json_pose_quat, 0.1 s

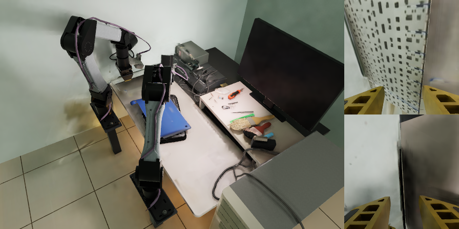R 321 331 47, 4 90 -44, -3 -44 -90, 34. L 176 373 54, -3 12 -99, -7 -99 -12, 44. Camera -123 -568 787, 36 58 -73, 84 -53 -1
{"right": {"position": [0.321, 0.331, 0.047], "rotation": [0.529, -0.849, 0.024, -0.007], "gripper": 0.034}, "left": {"position": [0.176, 0.373, 0.054], "rotation": [0.060, -0.997, 0.035, 0.016], "gripper": 0.044}}

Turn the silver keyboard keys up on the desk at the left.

{"right": {"position": [0.319, 0.344, 0.045], "rotation": [0.527, -0.849, 0.026, -0.005], "gripper": 0.033}, "left": {"position": [0.181, 0.386, 0.056], "rotation": [0.088, -0.996, 0.026, 0.005]}}
